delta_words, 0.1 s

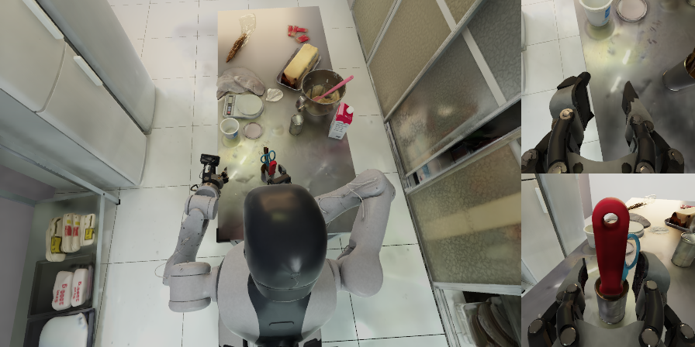R 44 987 425, -42 -6 91, 91 0 42, 56. L -178 975 420, 12 56 82, 99 0 -14, 34. Camera 1182, -1 93 38, 100 1 0

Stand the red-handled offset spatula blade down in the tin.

R right 3 up 2 near 6 tipaway 0 open 13 L right 0 tipaway 0 open 1
